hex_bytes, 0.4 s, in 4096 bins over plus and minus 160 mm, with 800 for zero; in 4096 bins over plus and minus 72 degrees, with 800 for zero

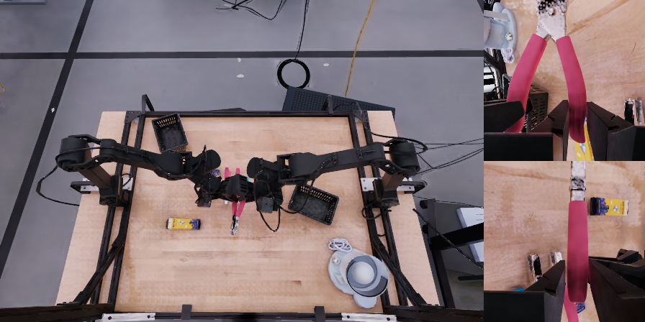R -2 898 269, -60 78 -17, -79 -61 4, 15. L -36 930 279, 70 63 -34, -62 77 17, 12. Camera 1034, -1 91 41, 100 1 0

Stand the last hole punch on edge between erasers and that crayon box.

800800800800800800FFF8017F8801807802804AA9
